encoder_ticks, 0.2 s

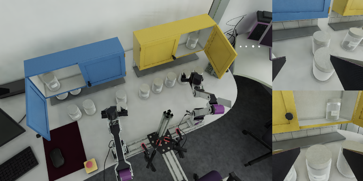R joints -18 70 18 33 3 1, 333 -416 162, 88 -35 -32, -37 -93 0, 87. L joints -8 42 22 -14 8 6, 267 237 162, 80 -25 -55, -30 -95 1, 87. Camera -294 315 1273, 49 -21 -85, -38 -92 1
1843,2846,2257,2427,2088,2061,87,1961,2529,2304,1889,2138,2118,87

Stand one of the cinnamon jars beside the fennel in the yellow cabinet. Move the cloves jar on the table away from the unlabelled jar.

1865,2769,2186,2411,2099,2066,89,1779,2422,2272,1809,2020,2048,88
